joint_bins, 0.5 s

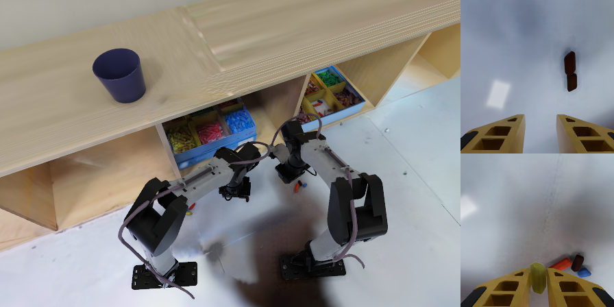R joints 8 92 62 -56 0 -24, 284 -191 71, 6 2 -100, 53 -85 2, 10. L joints -44 100 70 -54 2 -37, 234 -6 68, 5 -9 -99, -14 -99 8, 22. Camera -99 31 913, 50 -3 -86, -6 -100 0

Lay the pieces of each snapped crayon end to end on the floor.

175 108 110 128 127 207 0 150 102 100 135 126 178 62
